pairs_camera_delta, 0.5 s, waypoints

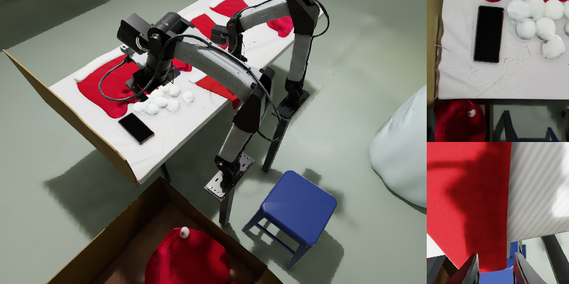R 88 -298 1085, -1 64 77, 83 -43 36, 28. L -185 -159 713, -36 27 89, 63 -64 44, 98. Camera 800, 0 -56 -83

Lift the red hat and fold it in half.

R: position x=+7 y=+23 z=+29 rotation rx=-3.2 ry=+5.9 rz=-4.0 grip=-1 | L: position x=+0 y=+0 z=+0
